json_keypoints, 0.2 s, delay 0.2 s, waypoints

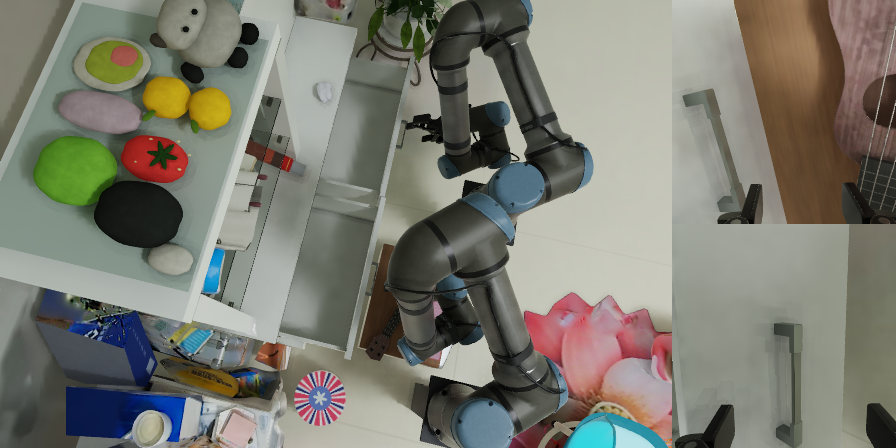R 238 -563 216, 70 0 -71, -71 0 -70, 87. L 196 -19 210, 36 3 -93, -91 21 -35, 56. Camera 331 201 1658, 6 -26 -96, -97 -23 0
{"right": {"points": [154.0, -563.0, 301.7, 276.4, -562.8, 254.0, 200.6, -563.2, 178.9]}, "left": {"points": [152.9, -22.5, 321.6, 161.6, -11.2, 196.6, 230.6, -27.4, 222.8]}}

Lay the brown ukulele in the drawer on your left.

{"right": {"points": [152.7, -562.9, 301.1, 275.4, -562.6, 254.3, 200.3, -563.3, 178.8]}, "left": {"points": [151.8, -20.2, 322.6, 156.8, -8.2, 197.3, 227.0, -25.4, 221.7]}}
